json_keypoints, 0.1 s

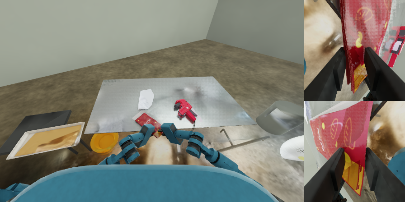R 443 -80 13, 46 54 -70, -46 -53 -71, 26. L 438 -17 14, 54 -46 -70, 54 -45 71, 25. Base. Head 0 45. Camera 62 -4 709, 71 -1 -70, 0 -100 1
{"right": {"points": [388.0, -144.8, 97.8, 453.8, -67.8, 29.5, 432.8, -92.2, -2.9]}, "left": {"points": [373.3, 38.1, 98.2, 449.9, -27.5, 29.5, 425.9, -7.3, -2.1]}, "base": [0.0, 0.0, 0.000], "head": [0.000, 0.786]}

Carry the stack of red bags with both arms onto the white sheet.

{"right": {"points": [387.5, -144.8, 101.4, 447.4, -74.5, 24.1, 438.2, -85.2, 9.9]}, "left": {"points": [372.6, 38.2, 101.6, 442.7, -21.9, 24.3, 432.0, -12.8, 10.1]}, "head": [0.000, 0.784]}
